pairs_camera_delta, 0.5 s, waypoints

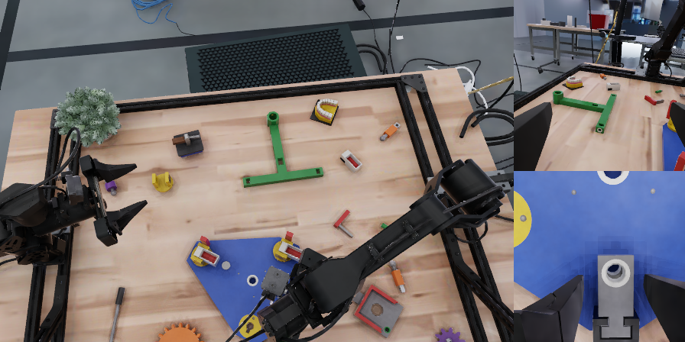R 68 262 811, -20 31 93, 43 -82 37, 43. L -235 30 758, 92 -35 17, 39 80 -45, 80. Camera 884, -2 -41 -91

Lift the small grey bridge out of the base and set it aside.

R: position x=+0 y=+2 z=+4 rotation rx=+0.0 ry=+0.5 rz=-0.4 grip=-29 | L: position x=+0 y=+0 z=+0
